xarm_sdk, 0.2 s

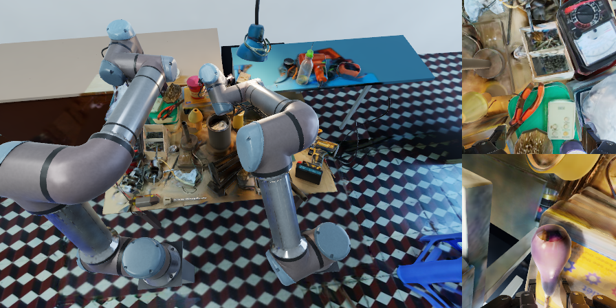R 773 -3 145, 57 -20 -79, -30 85 -44, 31. L 637 305 269, 12 -3 -99, 26 97 0, 87. Camera -118 30 1006, 50 -3 -86, -8 -100 -1
right.set_servo_cartesian([773.4, -2.7, 145.3, -151.2, 25.1, -147.1])
right.set_gripper_position(297)
left.set_servo_cartesian([636.7, 305.3, 268.8, 179.9, 7.3, 164.8])
left.set_gripper_position(846)

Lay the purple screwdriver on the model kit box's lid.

right.set_servo_cartesian([754.0, 1.5, 186.3, -151.8, 25.2, -146.5])
right.set_gripper_position(301)
left.set_servo_cartesian([636.7, 305.3, 268.6, 179.9, 7.3, 164.8])
left.set_gripper_position(850)
